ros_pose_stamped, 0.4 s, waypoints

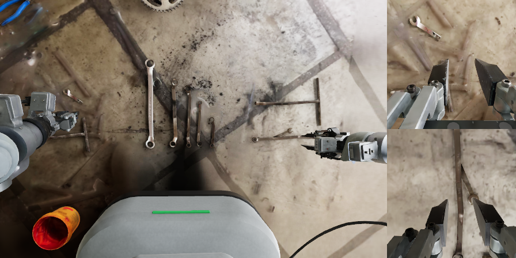R 232 -417 105, -2 27 -96, 100 7 0, 30. L 312 324 153, 28 0 -96, 0 -100 0, 30. Camera 297 3 789, -4 -6 -100, 1 -100 6
right_pose: {position: {x: 0.2324, y: -0.4167, z: 0.1047}, orientation: {x: -0.674, y: -0.726, z: -0.094, w: 0.100}}
right_gripper: {position: 0.0299}
left_pose: {position: {x: 0.3125, y: 0.3239, z: 0.1525}, orientation: {x: 0.990, y: -0.001, z: 0.142, w: 0.001}}
left_gripper: {position: 0.0300}

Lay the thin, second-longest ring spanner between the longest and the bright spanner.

right_pose: {position: {x: 0.2321, y: -0.4336, z: 0.0175}, orientation: {x: -0.674, y: -0.726, z: -0.094, w: 0.099}}
right_gripper: {position: 0.0300}
left_pose: {position: {x: 0.3125, y: 0.3242, z: 0.1524}, orientation: {x: 0.990, y: -0.001, z: 0.142, w: 0.001}}
left_gripper: {position: 0.0302}
